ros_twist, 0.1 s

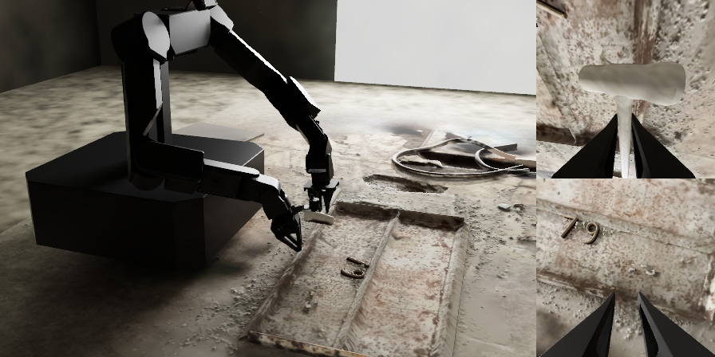R 467 -239 147, 43 12 -89, 27 -96 0, 32. L 439 129 99, 12 5 -99, -99 0 -12, 18. Camera 911 -1661 879, -33 88 -34, 94 35 0

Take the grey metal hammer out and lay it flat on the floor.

right_twist: {linear: {x: 0.000, y: 0.000, z: 0.000}, angular: {x: 0.00, y: 0.00, z: 0.00}}
right_gripper: {position: 0.033}
left_twist: {linear: {x: -0.111, y: -0.090, z: -0.005}, angular: {x: 0.00, y: 0.07, z: -0.06}}
left_gripper: {position: 0.000}
